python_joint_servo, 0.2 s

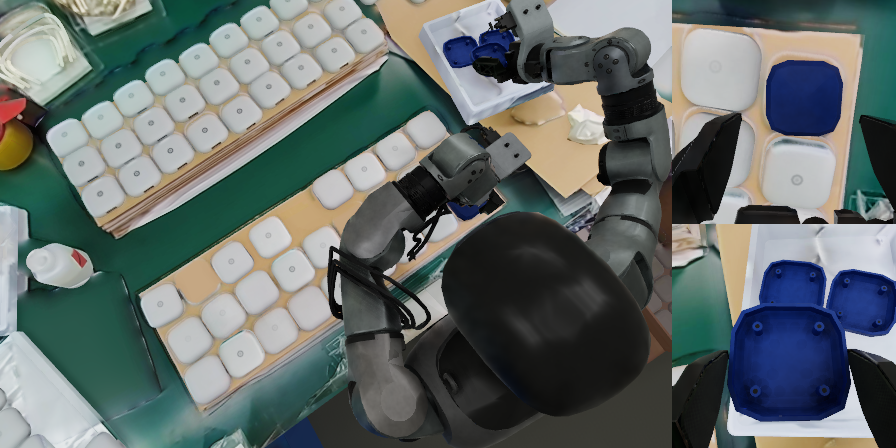R joints -57 -64 -2 17 83 80 -20, 368 -293 128, 66 -2 -75, -10 -99 -5, 65. L joints -104 -4 -56 27 -95 85 23, 202 -151 78, 6 -36 -93, -99 -14 -1, 69. Camera 97 150 758, 23 -11 -97, -48 -88 -1
right.servo_j([-0.988, -1.124, -0.031, 0.296, 1.442, 1.392, -0.355])
right.gripper.move(0.065)
left.servo_j([-1.808, -0.077, -0.983, 0.465, -1.662, 1.481, 0.398])
left.gripper.move(0.069)

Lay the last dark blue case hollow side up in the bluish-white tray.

right.servo_j([-0.973, -1.143, -0.026, 0.282, 1.437, 1.366, -0.363])
right.gripper.move(0.049)
left.servo_j([-1.823, -0.088, -1.025, 0.495, -1.681, 1.469, 0.377])
